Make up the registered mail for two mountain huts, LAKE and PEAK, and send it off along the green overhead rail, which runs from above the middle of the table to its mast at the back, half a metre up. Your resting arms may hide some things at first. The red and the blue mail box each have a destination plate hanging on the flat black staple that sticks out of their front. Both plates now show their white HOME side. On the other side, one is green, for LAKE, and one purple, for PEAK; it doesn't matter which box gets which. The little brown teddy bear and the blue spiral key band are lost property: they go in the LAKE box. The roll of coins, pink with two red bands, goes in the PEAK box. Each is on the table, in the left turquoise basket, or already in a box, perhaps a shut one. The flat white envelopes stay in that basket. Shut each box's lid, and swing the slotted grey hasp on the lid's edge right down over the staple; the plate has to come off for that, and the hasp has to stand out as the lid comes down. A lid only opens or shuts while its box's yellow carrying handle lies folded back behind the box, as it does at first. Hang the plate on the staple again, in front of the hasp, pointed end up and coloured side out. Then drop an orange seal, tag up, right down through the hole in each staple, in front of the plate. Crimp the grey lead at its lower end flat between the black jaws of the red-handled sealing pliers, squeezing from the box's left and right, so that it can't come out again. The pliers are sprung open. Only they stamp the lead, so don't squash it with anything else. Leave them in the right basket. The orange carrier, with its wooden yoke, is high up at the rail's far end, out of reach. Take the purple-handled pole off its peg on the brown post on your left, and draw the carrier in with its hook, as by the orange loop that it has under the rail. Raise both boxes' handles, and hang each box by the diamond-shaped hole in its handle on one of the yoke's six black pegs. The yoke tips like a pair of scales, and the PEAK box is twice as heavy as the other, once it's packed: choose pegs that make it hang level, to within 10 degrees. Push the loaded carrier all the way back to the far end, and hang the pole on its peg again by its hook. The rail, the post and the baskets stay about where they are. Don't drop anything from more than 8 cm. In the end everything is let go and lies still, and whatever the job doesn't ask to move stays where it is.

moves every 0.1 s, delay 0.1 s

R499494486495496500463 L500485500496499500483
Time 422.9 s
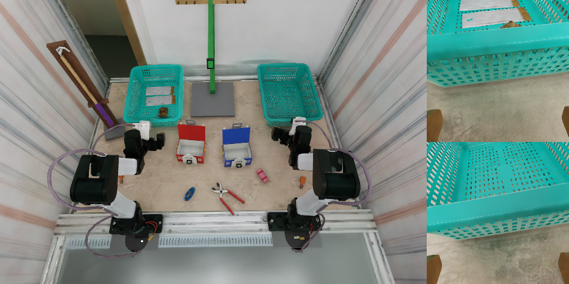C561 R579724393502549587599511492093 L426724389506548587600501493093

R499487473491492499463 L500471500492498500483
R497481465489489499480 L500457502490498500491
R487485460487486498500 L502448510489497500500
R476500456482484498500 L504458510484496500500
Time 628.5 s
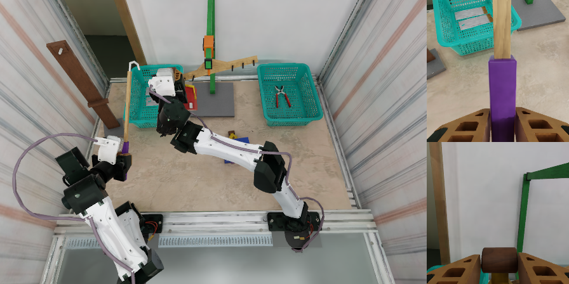C561 R465632387502482598600494497027 L426671335520559578597501475016

R508501493502497503490
R507501493502497503490
R507501494502497502490
R508503495
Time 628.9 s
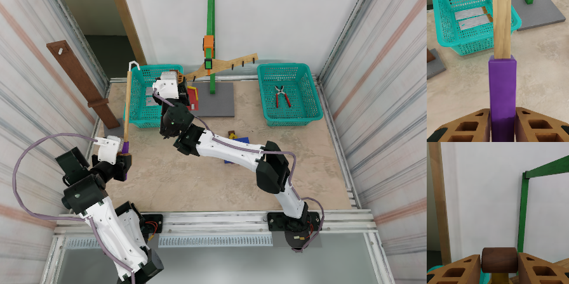C561 R467633386500481598600497499027 L426671335520559578597501475016

R508506495
R508506496
R506505497
R506505498
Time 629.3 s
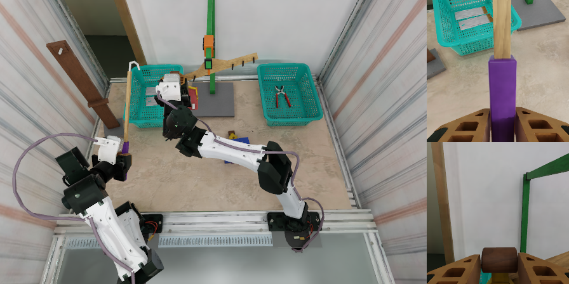C561 R467633386499479598600499501027 L426671335520559578597501475016

R506505498
R506505498
R506505498
R506505499498501498490
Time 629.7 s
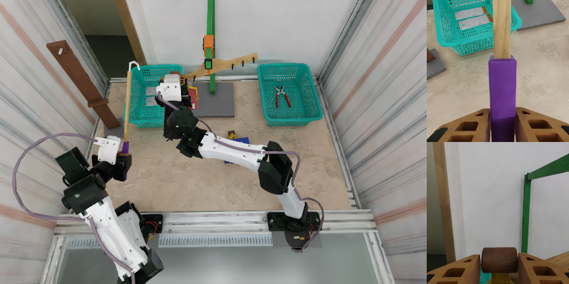C561 R467633385497478598600499503027 L426671335520559578597501475016

R505505500498502498490
R504504500498503498490
R504504500498503498490
R504504501498503498490
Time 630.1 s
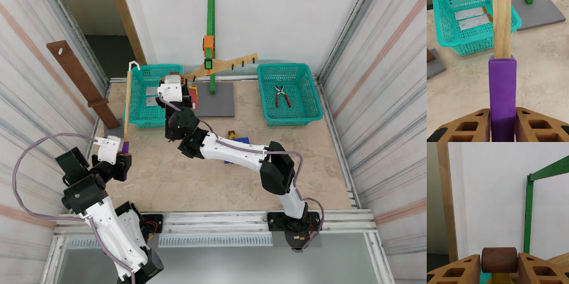C561 R467633384496478598600499504027 L426671335520559578597501475016

R505504501498503499490
R504504501498503499490
R504504501498503499490
R504504501498503499490
R504504501498503499490
R503504501498503499490
R502504501498502499490
R502504501498502499490
R503503501498502499490
R500501501
R497499501
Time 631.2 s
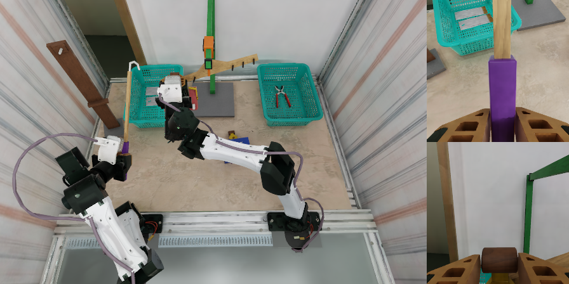C561 R467633384496479598600499504027 L426671335520559578597501475016

R497499501499502499515
R498499502499502499515
R498500502499502500512
R493497502
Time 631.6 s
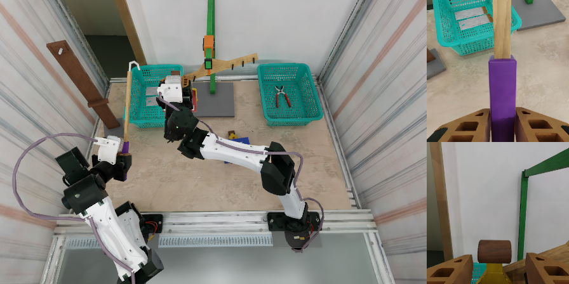C561 R469634384501482598600498498041 L426671335520559578597501475016

R491496502502497500500
R489494501503496500500
R488494501503495501500
R488496501503495500500
